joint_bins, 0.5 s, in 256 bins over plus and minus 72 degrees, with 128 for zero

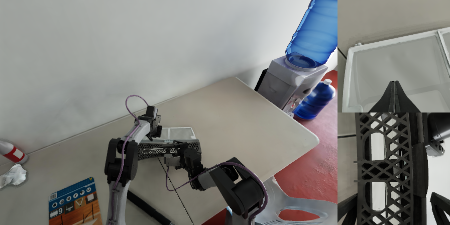R joints 29 111 39 50 -1 -77, 409 2 82, 80 46 -38, 43 -1 90, 89. L joints -12 134 107 -40 0 0, 536 118 51, 39 -9 -92, -20 -98 1, 0. Camera -42 17 874, 67 2 -74, 0 -100 -2

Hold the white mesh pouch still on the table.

131 119 130 99 126 137 255 128 128 128 128 128 128 0
